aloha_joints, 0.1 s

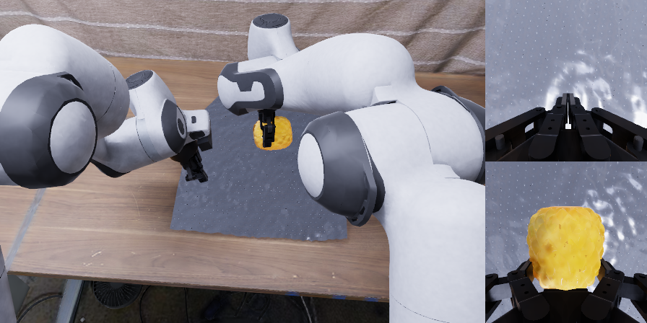R joints 11 43 7 -88 -7 131 56, 678 -50 76, 0 -1 -100, -99 -17 0, 71. L joints 0 32 -11 -120 -26 152 49, 566 104 25, -1 -31 -95, -98 -16 6, 1. Camera -14 -36 871, 60 4 -80, 6 -100 0
[-0.007, 0.557, -0.186, -2.098, -0.459, 2.650, 0.854, 0.02, 0.190, 0.753, 0.123, -1.536, -0.124, 2.282, 0.976, 0.83]

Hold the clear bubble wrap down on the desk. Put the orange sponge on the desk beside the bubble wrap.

[-0.007, 0.566, -0.186, -2.094, -0.460, 2.656, 0.856, 0.00, 0.143, 0.660, 0.143, -1.580, -0.113, 2.228, 0.851, 0.36]
